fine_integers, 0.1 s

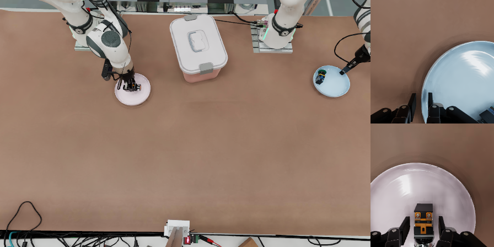R 311 -253 35, 0 0 -100, -100 8 0, 48. L 205 869 26, 9 -12 -99, 62 -77 15, 22. Camera 869 26 1056, -33 0 -94, -1 100 0
31050,-25297,3491,-21273,23114,-9,4761,20510,86937,2604,28253,10044,689,2185

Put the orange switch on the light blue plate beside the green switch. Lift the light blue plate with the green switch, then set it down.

31068,-25191,3289,-21277,23119,33,636,20484,86869,2621,28277,10051,696,0
